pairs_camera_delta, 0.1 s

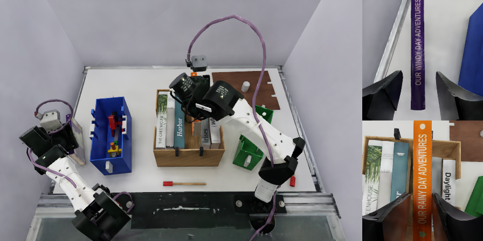R 50 -85 750, 0 -44 90, 100 -6 -3, 27. L -449 75 863, -25 -36 90, 95 -26 16, 49. Camera 944, 0 -51 -86

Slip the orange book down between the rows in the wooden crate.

R: position x=+2 y=-6 z=-6 rotation rx=+3.5 ry=-1.2 rz=+2.5 grip=-27 | L: position x=+0 y=+0 z=+0 grip=+1
